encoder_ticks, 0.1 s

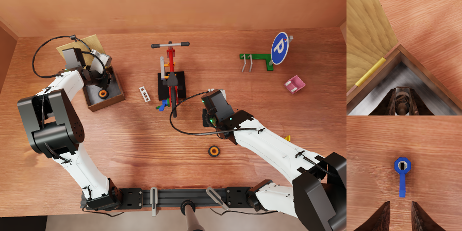R joints 31 88 45 -22 13 24, 309 -117 64, 48 1 -88, 4 -100 1, 22. L joints 15 125 82 -20 22 35, 496 318 37, 51 -24 -82, -43 -90 0, 15. Camera 60 23 786, 32 2 -95, -1 -100 -2
2396,3048,2560,1802,2199,2322,22,2216,3465,2981,1818,2298,2442,15

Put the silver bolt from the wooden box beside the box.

2396,3048,2560,1802,2199,2322,22,2226,3422,2997,1774,2306,2447,10
